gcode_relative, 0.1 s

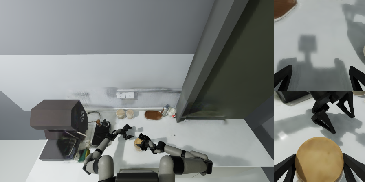R 341 -22 132, 40 67 -63, 85 -52 0, 68. L 473 51 43, 15 -89 -43, -98 -17 1, 89. Camera -87 1 1227, 70 0 -72, 0 -100 0

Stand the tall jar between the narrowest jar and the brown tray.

T1 G91 G1 X1.4 Y-0.9 Z0.0 A0.2 B-0.2 C-0.4 S52.0
T2 G91 G1 X0.0 Y0.0 Z0.0 A0.0 B0.0 C0.0 S90.0
